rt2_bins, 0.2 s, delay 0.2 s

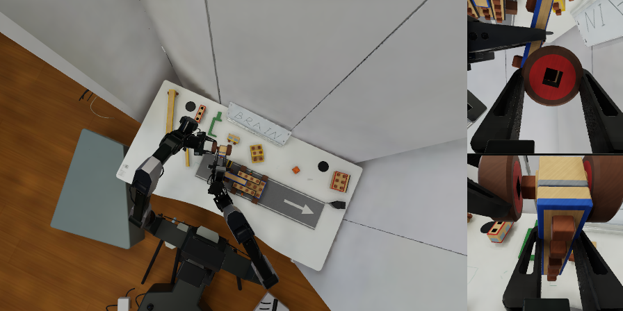R 437 107 170, 96 27 -4, 26 -95 -17, 31. L 446 150 219, 21 -74 -64, 96 27 1, 51. Camera 330 -4 1430, 10 4 -99, 41 -91 0

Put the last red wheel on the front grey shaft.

0 128 128 128 128 128 128 255 128 128 128 128 128 128 229
